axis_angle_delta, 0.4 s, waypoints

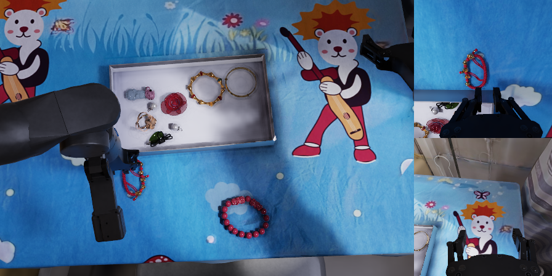R 476 -239 213, 82 8 -56, 12 -99 3, 72. L 316 209 55, 0 0 -100, -8 100 0, 17. Camera 115 59 906, 29 -1 -96, -3 -100 0

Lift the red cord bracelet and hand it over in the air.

left position: -0.5 -0.1 -4.7; rotation: -0.07 0.57 -0.82 0.2; gripper: 1.6
